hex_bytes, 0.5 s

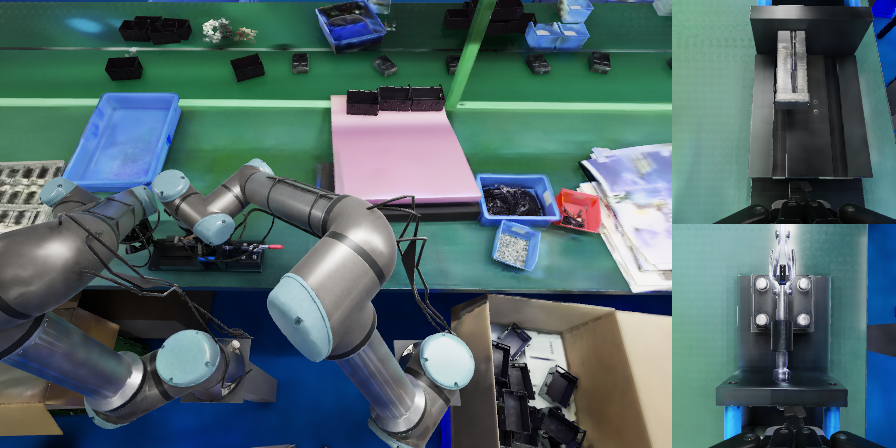R -367 941 454, -1 100 0, -1 0 -100, 0. L -557 982 478, 35 94 -1, -1 0 -100, 0. Camera 1039, 0 87 49, 100 0 0

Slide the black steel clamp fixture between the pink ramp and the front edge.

80A8408C680181E833FFF7FE7F98CB7F77DB818FED
